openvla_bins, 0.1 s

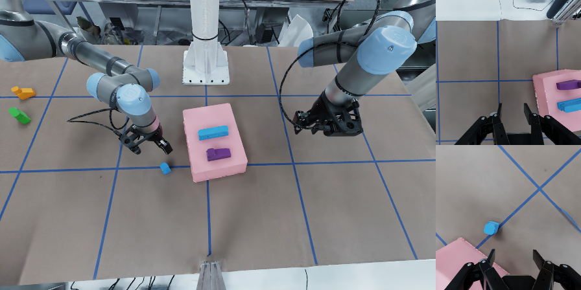R -240 3 761, -5 42 91, -75 -61 24, 87. L 291 -48 606, -5 42 91, -100 1 -6, 54. Camera 789, 5 -42 -91

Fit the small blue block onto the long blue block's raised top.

130 135 124 128 131 135 254 128 128 128 128 128 128 158
